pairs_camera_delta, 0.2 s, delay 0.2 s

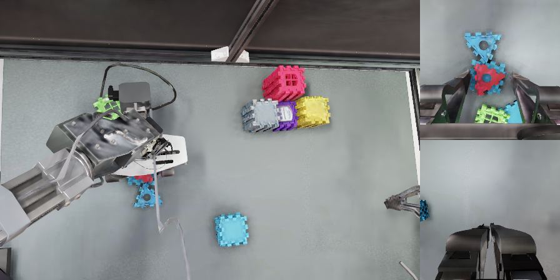R 317 110 676, -60 8 80, 80 4 60, 0. L -124 50 677, -17 29 94, -98 9 -20, 54. Camera 713, 20 -17 -96

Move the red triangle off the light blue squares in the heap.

L: position x=-4 y=+4 z=+7 rotation rx=-0.9 ry=-1.2 rz=-0.2 grip=+1
